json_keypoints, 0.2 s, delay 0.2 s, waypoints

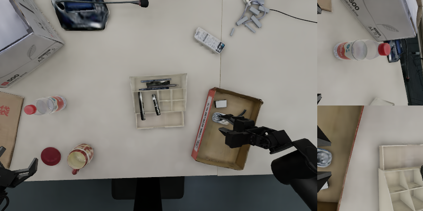R 330 -302 114, 6 42 -91, 100 1 7, 42. L 251 441 200, 74 -28 -61, -36 -93 -1, 107. Camera 498 -3 877, -13 -4 -99, 2 -100 4
{"right": {"points": [322.9, -352.2, 223.0, 299.0, -301.9, 112.3, 360.5, -301.6, 116.4]}, "left": {"points": [161.9, 474.2, 273.1, 228.5, 381.6, 199.8, 273.9, 499.7, 200.9]}}

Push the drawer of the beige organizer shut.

{"right": {"points": [290.6, -308.7, 206.6, 276.1, -240.1, 104.4, 337.3, -250.5, 107.6]}}
